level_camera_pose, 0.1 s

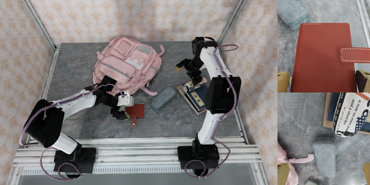R 245 817 550, -21 98 3, 59 15 -80, 89. L -55 863 388, 70 71 -5, -3 -3 -100, 78. Camera 957, 0 87 49, 100 1 0
R561704388479598503559515420089 L486716347570571495497497400078

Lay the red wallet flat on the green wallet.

R554711382479597491561505421090 L477718351570571511513502401059
